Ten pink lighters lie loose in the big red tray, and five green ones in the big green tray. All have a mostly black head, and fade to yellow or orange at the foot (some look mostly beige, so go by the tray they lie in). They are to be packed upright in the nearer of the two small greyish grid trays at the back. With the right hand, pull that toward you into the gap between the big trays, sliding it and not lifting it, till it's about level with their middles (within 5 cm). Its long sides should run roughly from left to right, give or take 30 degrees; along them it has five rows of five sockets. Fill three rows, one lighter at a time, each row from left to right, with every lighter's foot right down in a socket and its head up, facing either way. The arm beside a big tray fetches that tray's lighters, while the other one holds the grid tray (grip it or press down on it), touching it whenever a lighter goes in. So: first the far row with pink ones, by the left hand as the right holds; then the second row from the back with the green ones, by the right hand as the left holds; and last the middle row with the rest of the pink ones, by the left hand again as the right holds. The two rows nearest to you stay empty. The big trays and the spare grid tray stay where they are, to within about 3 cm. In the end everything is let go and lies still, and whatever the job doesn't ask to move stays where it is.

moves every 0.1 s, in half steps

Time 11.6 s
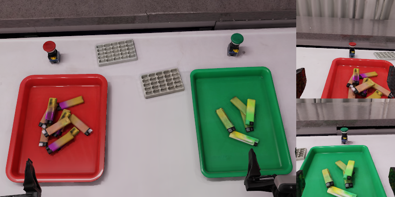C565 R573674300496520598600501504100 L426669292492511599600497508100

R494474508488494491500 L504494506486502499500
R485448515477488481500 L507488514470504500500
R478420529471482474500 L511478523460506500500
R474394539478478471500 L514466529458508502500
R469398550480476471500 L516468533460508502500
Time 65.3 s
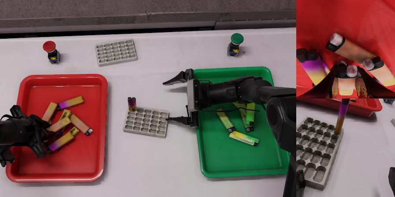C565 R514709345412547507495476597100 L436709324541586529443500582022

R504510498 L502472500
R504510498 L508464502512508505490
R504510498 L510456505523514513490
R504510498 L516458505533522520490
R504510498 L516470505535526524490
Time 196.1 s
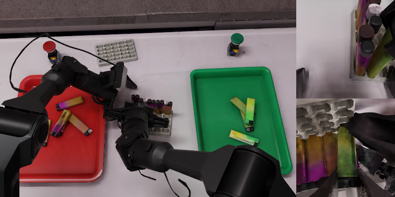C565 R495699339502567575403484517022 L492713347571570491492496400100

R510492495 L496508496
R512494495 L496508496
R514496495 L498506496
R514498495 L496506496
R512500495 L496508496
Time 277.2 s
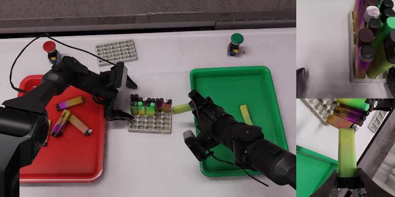C565 R530685331468567567440431541022 L493713347571569491492496400100

R473496519519480449490 L496506496
R473498519519480447490 L496506496
R475498519519482447490 L496506496
R479500521519482445490 L496506496
R481500523519484443490 L496506496
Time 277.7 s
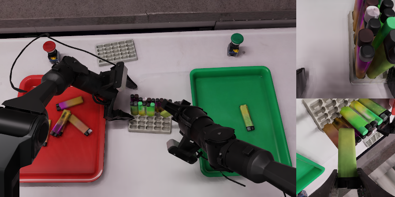C565 R520686331473569567418447522022 L493713347571569491492496400100

R487502523517486443490 L496506496
R491502524517488445490 L496506496
R503500524514492455490 L496506496
R509498526514496461490 L496506496
R510498529514498467490 L496506496
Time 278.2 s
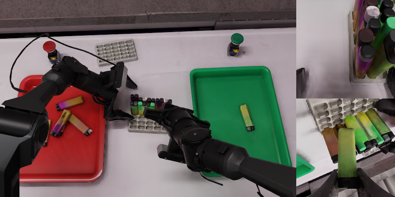C565 R515688331482572567406467510022 L493713347571569491492496400100

R510498531512500467490 L496506496
R510496529512500469490 L496506496
R510496529512500467490 L496506496
R515494527514500471490 L496506496
R519490525513502477490 L496506496
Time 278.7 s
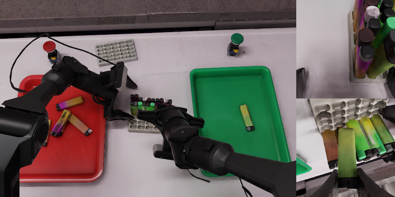C565 R513691332487573567403476507022 L493713347571569491492496400100

R523484523513504481490 L496506496
R523480525513504483490 L496506496
R523480525513504483490 L496506496
R523482523513504483490 L496506496
R521484519511504485490 L496506496
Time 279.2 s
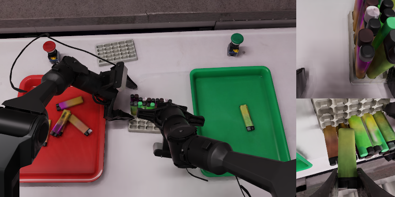C565 R513690333489573568403478507022 L493713347571569491492496400100

R517488515509504488490 L496506496
R512492509506502492490 L496506496
R508498504504502494490 L496506496
R504500502 L496506496
L496506496
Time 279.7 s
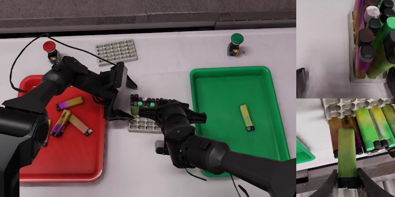C565 R515689335494570571402484507022 L493713347571569491492496400100

L496506496
L496506496
L496506496
R498514504496496502490 L496506496
R496526508492492502490 L496506496
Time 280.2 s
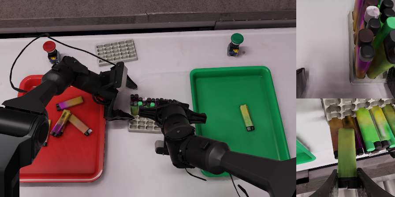C565 R515690335493571570402484507022 L493713347571569491492496400100

R492528508492490502490 L496506496
R492528506494492500490 L496506496
R494524504496494502490 L496506496
R494520504 L496506496
R496514504 L496506496
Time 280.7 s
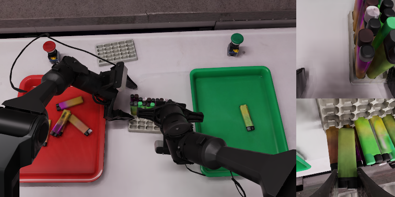C565 R514694336491572568401484504022 L493713347571569491492496400100

R496514504 L496506496
R494514506 L496506496
R492514508 L496506496
R492510508 L496506496
R494504506 L496506496
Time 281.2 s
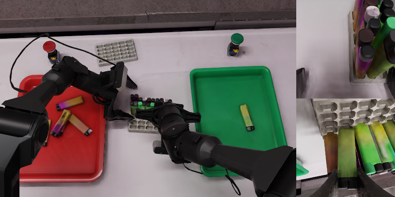C565 R512698337491573568401485503022 L493713347571569491492496400100

R496500504 L496506496
R498498502 L496506496
R498496502 L496506496
L496506496
L496506496
L496506496
L496506496
L496506496
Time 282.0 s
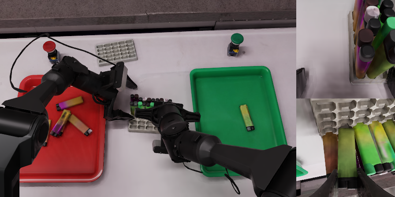C565 R512698338490573568401484503022 L493713347571569491492496400100

L496506496
L496506496
L496506496
L496506496
R498500502 L496506496
R498502504 L496506496
R500504504 L496506496
R500508502 L496506496
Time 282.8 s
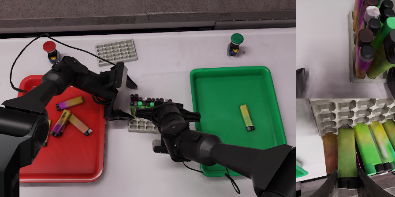C565 R512698338490573567402483504022 L493713347571569491492496400100

R500508502 L496506496
R502508500 L496506496
R504510498 L496506496
R508510498 L496506496
R510512499 L496506496
